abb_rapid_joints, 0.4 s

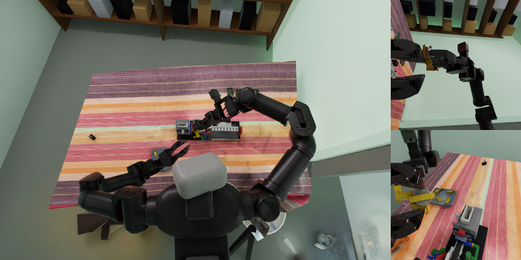R joints 74 -139 -65 -92 -162 53 -14, 378 -4 291, -18 67 -72, 19 -70 -69, 39. L joints -29 65 -92 -109 29 -56 11, 299 49 292, 50 -83 25, -86 -51 2, 22. Camera 66 0 1286, 30 0 -96, -5 -100 -2
T_ROB_R: MoveAbsJ [73.5,-138.5,-65.2,-92.4,-162.3,52.8,-13.9], vmax, fine, tool0;
T_ROB_R: g_MoveTo 39.5;
T_ROB_L: MoveAbsJ [-29.1,65.5,-92.1,-109.1,29.4,-56.1,11.5], vmax, fine, tool0;
T_ROB_L: g_MoveTo 21.6;

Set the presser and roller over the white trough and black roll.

T_ROB_R: g_MoveTo 0.0;
T_ROB_L: MoveAbsJ [-30.6,63.6,-91.3,-111.2,30.0,-51.8,12.7], vmax, fine, tool0;
T_ROB_L: g_MoveTo 22.5;
